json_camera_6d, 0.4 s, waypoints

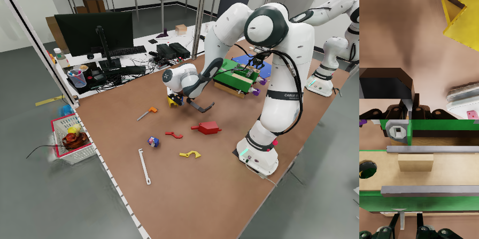R 605 -398 1300, -40 87 28, -81 -48 34, 26. L 86 -161 1087, 41 17 90, -71 -56 43, 11. Camera 752, 7 -67 -74
{"right": {"position": [0.605, -0.398, 1.300], "rotation": [-0.426, 0.090, -0.900, -0.810, -0.481, 0.335], "gripper": 0.026}, "left": {"position": [0.086, -0.161, 1.087], "rotation": [-0.573, 0.812, 0.111, -0.708, -0.559, 0.432], "gripper": 0.011}}

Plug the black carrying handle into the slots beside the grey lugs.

{"right": {"position": [0.643, -0.446, 1.303], "rotation": [-0.431, 0.071, -0.900, -0.814, -0.461, 0.354], "gripper": 0.040}, "left": {"position": [0.093, -0.229, 1.059], "rotation": [-0.596, 0.796, 0.106, -0.699, -0.579, 0.420], "gripper": 0.000}}
